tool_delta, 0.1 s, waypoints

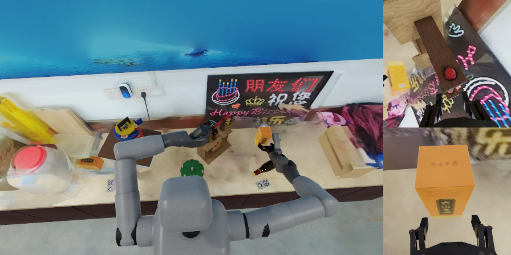R 474 1165 626, 0 58 81, 100 -1 1, 72. L 110 947 629, 35 69 63, -61 -34 72, 33. Camera 1249, -2 83 55, 100 2 0

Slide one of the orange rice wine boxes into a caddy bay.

R497498501500500500501 L501500500500500500501
